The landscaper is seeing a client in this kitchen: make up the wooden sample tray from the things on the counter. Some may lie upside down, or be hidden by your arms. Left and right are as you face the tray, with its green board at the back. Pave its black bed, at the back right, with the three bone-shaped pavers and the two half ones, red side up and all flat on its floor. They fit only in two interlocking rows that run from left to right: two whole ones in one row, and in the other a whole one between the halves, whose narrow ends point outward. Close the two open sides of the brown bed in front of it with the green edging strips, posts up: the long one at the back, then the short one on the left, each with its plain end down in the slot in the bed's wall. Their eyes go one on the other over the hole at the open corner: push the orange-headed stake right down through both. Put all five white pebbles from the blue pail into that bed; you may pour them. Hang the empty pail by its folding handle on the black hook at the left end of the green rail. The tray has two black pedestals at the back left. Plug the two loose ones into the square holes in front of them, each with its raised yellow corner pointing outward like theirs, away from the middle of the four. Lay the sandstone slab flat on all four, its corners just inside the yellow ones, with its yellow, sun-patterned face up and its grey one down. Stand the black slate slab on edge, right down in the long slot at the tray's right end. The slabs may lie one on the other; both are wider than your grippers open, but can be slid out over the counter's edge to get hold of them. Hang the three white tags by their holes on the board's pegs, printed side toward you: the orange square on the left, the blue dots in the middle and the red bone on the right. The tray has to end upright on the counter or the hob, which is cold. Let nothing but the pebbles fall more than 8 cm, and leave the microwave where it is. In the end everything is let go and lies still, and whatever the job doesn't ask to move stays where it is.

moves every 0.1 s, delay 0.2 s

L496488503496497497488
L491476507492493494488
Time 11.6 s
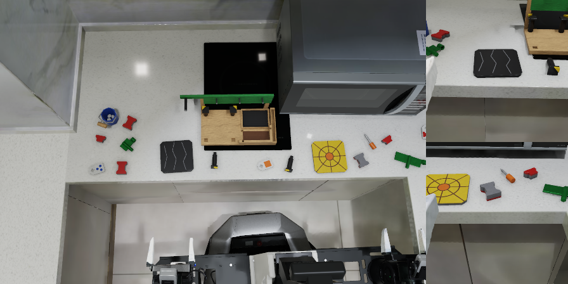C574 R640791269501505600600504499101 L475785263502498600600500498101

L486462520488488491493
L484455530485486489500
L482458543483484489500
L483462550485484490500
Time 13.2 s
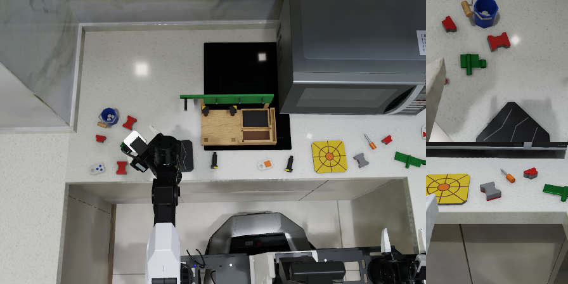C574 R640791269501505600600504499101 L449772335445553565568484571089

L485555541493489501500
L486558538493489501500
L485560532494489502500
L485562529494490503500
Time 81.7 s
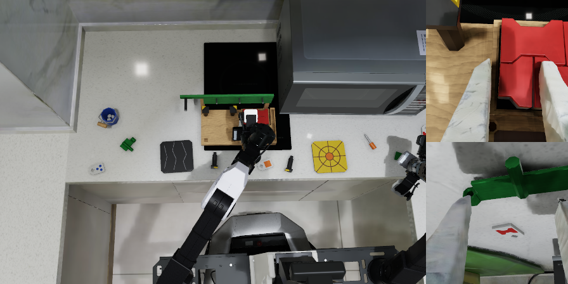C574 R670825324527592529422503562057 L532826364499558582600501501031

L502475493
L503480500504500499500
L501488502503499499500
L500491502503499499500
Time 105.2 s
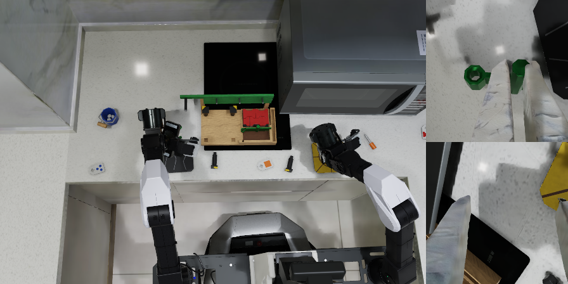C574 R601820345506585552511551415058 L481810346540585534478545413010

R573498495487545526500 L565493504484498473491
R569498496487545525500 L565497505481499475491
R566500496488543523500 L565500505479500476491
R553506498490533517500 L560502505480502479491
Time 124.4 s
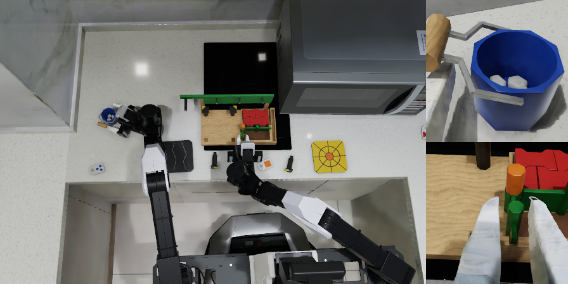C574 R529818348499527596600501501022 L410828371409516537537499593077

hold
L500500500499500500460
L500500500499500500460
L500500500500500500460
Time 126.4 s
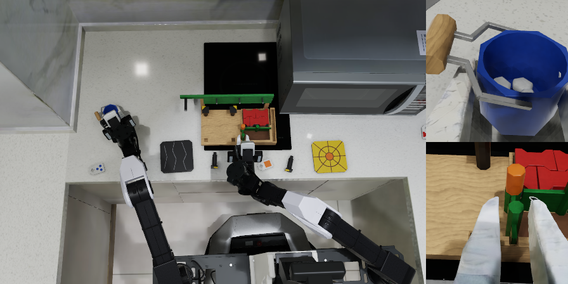C574 R529818348499527596600501501022 L413826373465525590593496537050

L492504497505520503490
L495509500503510502490
L495511501
L500506501
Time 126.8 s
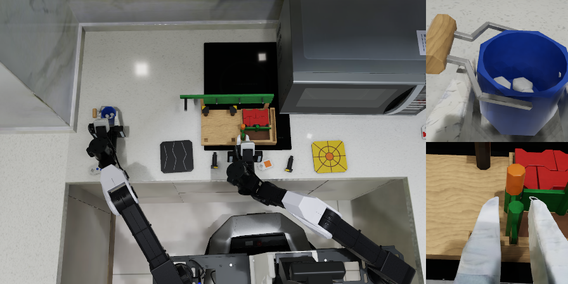C574 R529818348499527596600501501022 L411827372493519598600499507050

hold
hold
hold
L501500501500500500527
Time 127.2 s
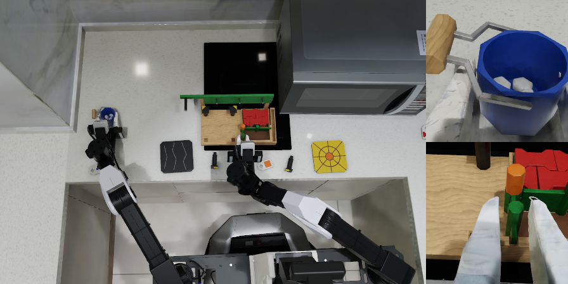C574 R529818348499527596600501501022 L411828372493518598600499507050

L501500501500500500527
L501501500500500500522
L500501500
hold
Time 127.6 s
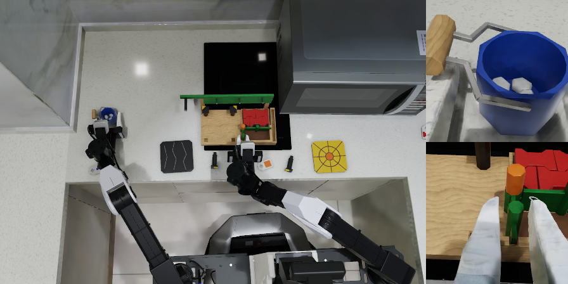C574 R529818348499527596600501501022 L411828372494517598600500507075

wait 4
L500495489
L501490477
L501487471
L498482470
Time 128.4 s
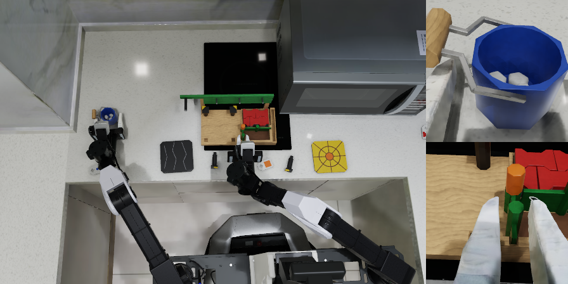C574 R529818348499527596600501501022 L413829369495518598600499506075

L498488481
L499495492
L500498498
hold
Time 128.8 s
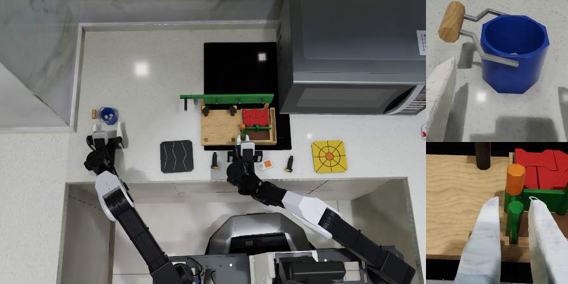C574 R529818348499527596600501501022 L412825361494518598600499507075

hold
hold
hold
L500498500
hold
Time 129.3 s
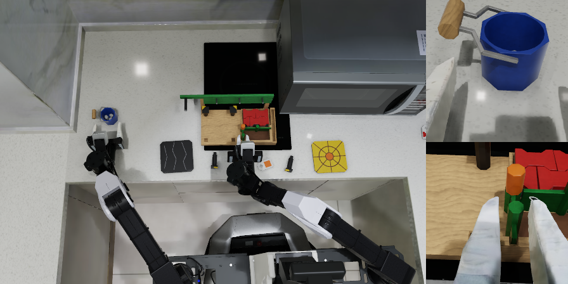C574 R529818348499527596600501501022 L412825361494518598600499506075

hold
hold
hold
L503499500499492500519
L506499499498484499519
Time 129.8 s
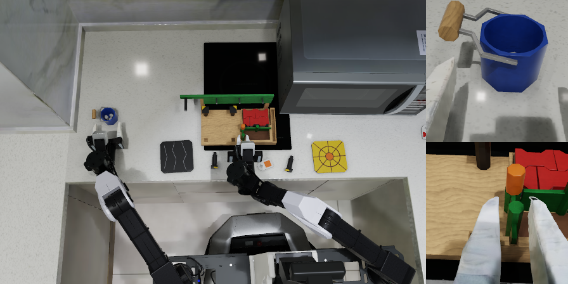C574 R529818348499527596600501501022 L412824361494518598600499506075

L515499500497477498510
L519499501497471499500
L523498501499469500500
L523498502501469501500
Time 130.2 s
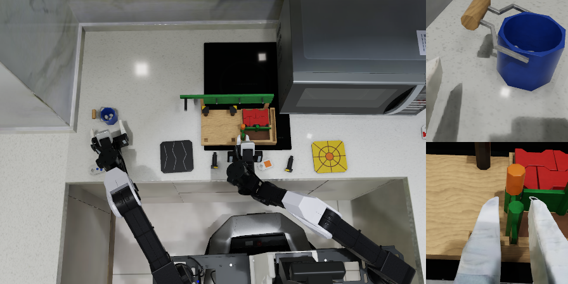C574 R529818348499527596600501501022 L412824360459521589591500542094

L520501505502476502500
L515503509502482502500
L505506512501490501500
L498511513
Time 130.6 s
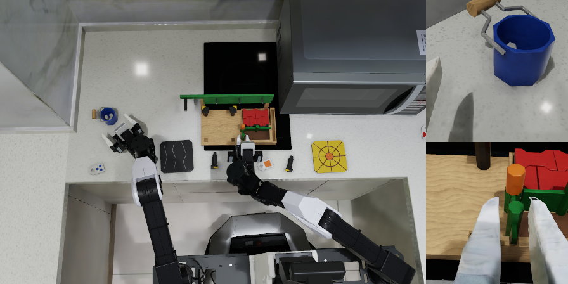C574 R529818348499527596600501501022 L419822361428516568569499573094

L496508507
L497505502
L498503500
L498504500
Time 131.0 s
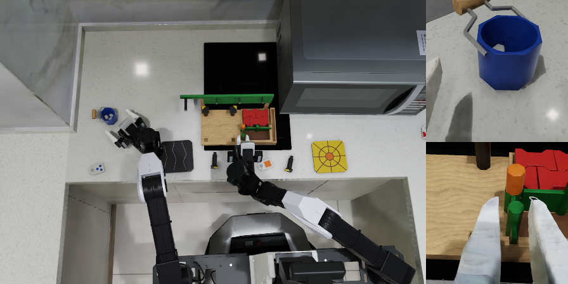C574 R529818348499527596600501501022 L419824364427516567568500574094

L498504500
L498504499
L498503499
hold
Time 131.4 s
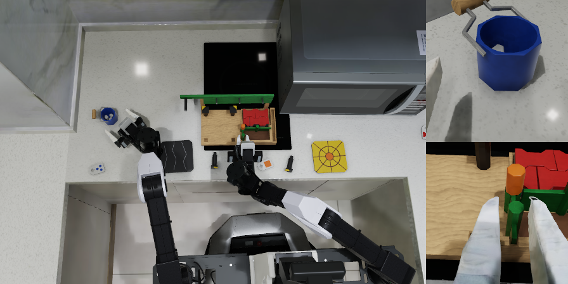C574 R529818348499527596600501501022 L419824365427517566567500574094

hold
hold
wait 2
L491504507500500500481
L481507513500499500481
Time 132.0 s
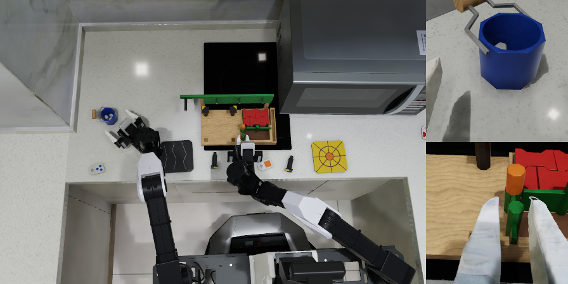C574 R529818348499527596600501501022 L419824364427517566567500574094

L479509514500499501490
L483508512
L488507511
L490505511
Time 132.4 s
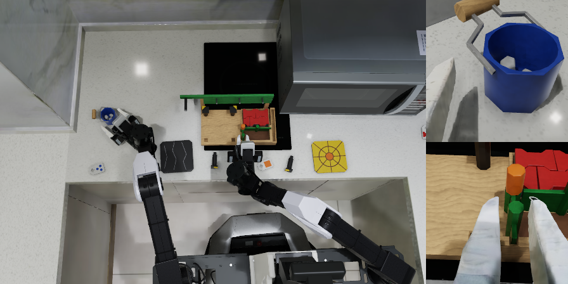C574 R529818348499527596600501501022 L412827369426516565566500575076

L494502507
L499501503
hold
hold
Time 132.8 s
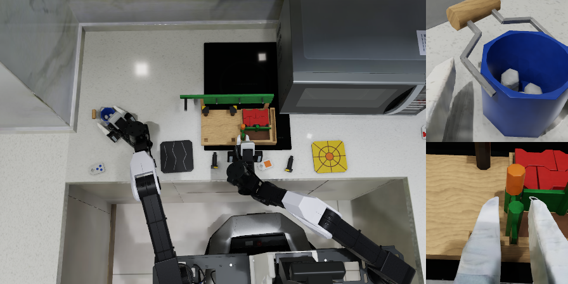C574 R529818348499527596600501501022 L409829371426516565566500576076

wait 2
L501499501500501500460
L500500501500500500460
L500499500500500500460
L500499500500500500460
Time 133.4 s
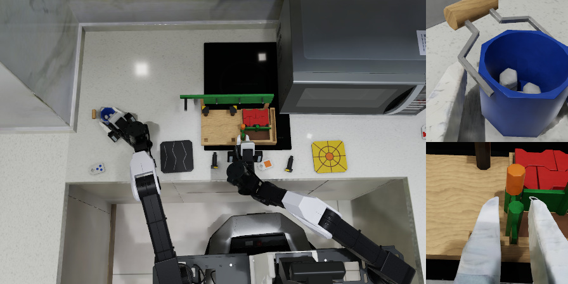C574 R529818348499527596600501501022 L409829371426516565566500575050

L500499500500500500460
L500499500500500500460
hold
hold
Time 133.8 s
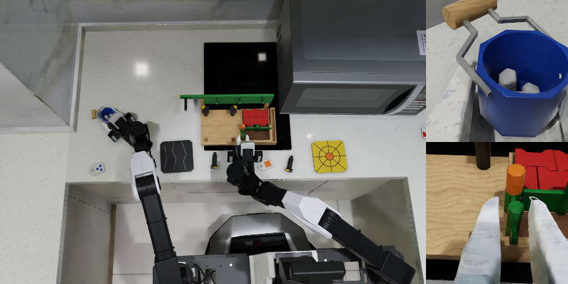C574 R529818348499527596600501501022 L409829371426516565566500575050

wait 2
R506489497500500500540 L501488500
R513478494500500500540 L501476499
R528464493498500498540 L514466495502501497490
R541455493496501497522 L526461491504503495490
R554462496490503493509 L543468485504505492490
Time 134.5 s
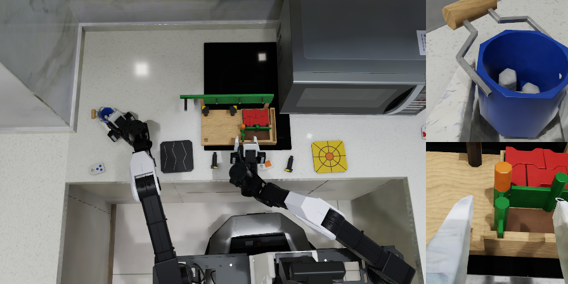C574 R533815344499529596600498502067 L409824370426519565566500575050

R565473501486505490500 L557476481503506490490
R570482504483505489500 L562481478502506490490
R570487504481506489500 L561479477502505490490
R571490504481507490500 L560479476502505491490
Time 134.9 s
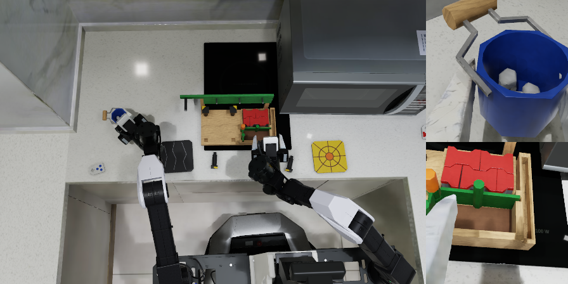C574 R554806344506545589599485501076 L429814364433525570570487571050

R570492503482506492500 L560478477502505492490
R570493501483506494500 L561479478501505491490
R571494498483507495500 L562480479501505491490
R571497495484507496500 L564481483502505492490
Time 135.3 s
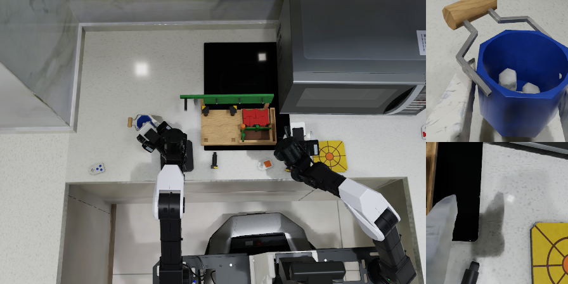C574 R579805346519564574596472500076 L452808355441532574571476567050

R570498493484506497500 L565485485502505492490
R570500489485506499500 L565489487502505493490
R570500488486507501500 L564489490502505493490
R571501487487506502500 L562492494502505493490
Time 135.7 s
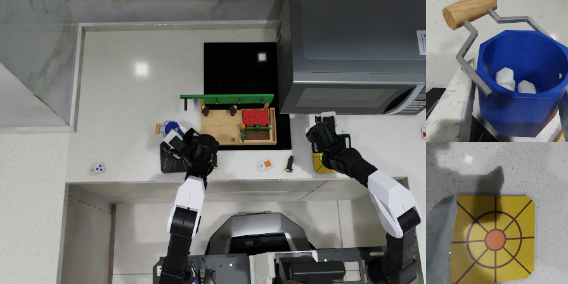C574 R605805345526578558595468501076 L476804349448538577570468563050

R571502489488505503500 L559493496502504493490
R571502489488506505500 L558497497502504494490
R571503488489507506500 L559500498502504494490
R570503488491506506500 L558506500501504494490
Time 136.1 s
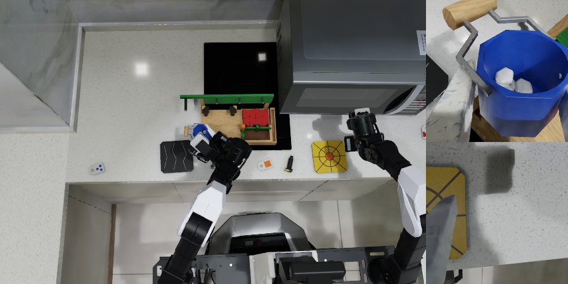C574 R630807342524587542596472502076 L499801347456540580569459559050

R569503489492506507500 L557508502501504495490
R570503489493506508500 L557508504502503495490
R570504489494506509500 L558509505501503494490
R570507488494507509500 L558509505501504494490
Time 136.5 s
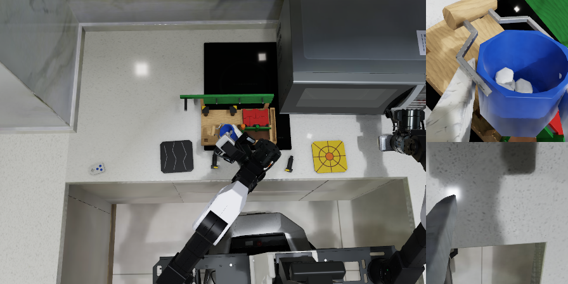C574 R652807340518592534598480501076 L518804347462543582568453556050

R569509488495506510500 L557508505501503494490
R566514497497506510500 L557508505502503494490
R563519504497507509500 L557508505502503495490
R541530522497504507500 L544509504499501491490
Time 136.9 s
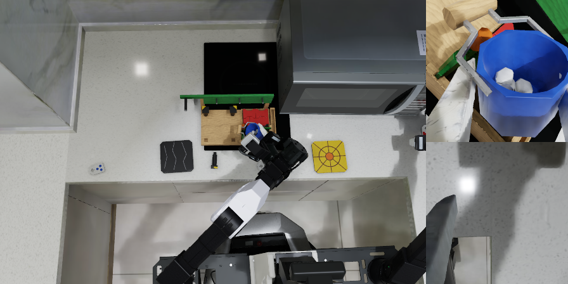C574 R680807339507595529600493496076 L542808350469545584566447553050

R520540538497502504500 L533509504497498486490
R505543534496500503500 L516510504491494477490
R499542524495499503500 L505509505488491470490
R501535509495500503500 L497505506489490473490
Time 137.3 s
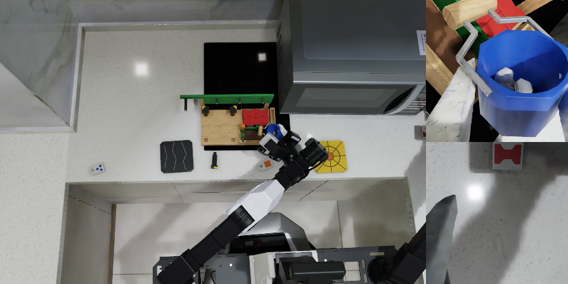C574 R693815352505595531600497492076 L557815350478557580553439558050

R503529501497500502500 L495504506491491477490
R502518497497500502500 L498502503495495488490
R502506499 L498498502499499497490
L500497501
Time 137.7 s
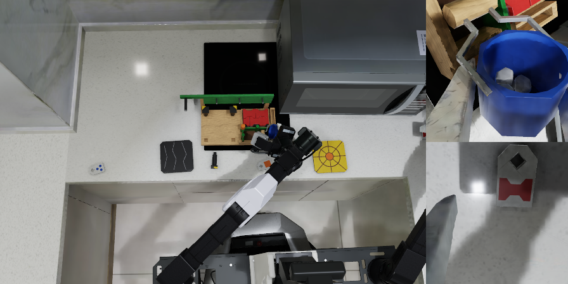C574 R692826354503597526600499493076 L556818352490571569526435571050

R499502496 L501497501
R498502496 L501497501
R499501497 L501497500
R499501497 L501497500
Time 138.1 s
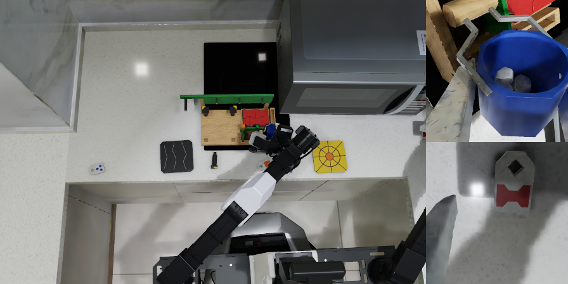C574 R693825355503596527600499493076 L555818352489571569526435571050

L501498500
hold
hold
hold
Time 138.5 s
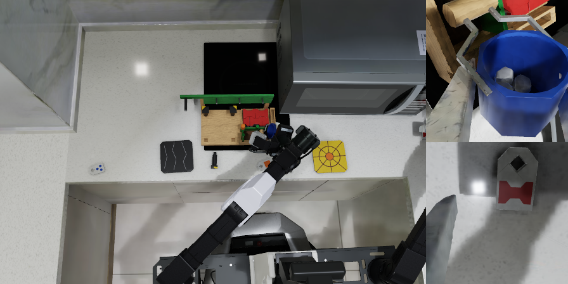C574 R692825355503596526600499493076 L555817352490571570526434571050

hold
L499500501500500494490
L498499501500500488490
L494498501500499487490
L492498502500498487490
L494500501499499487490
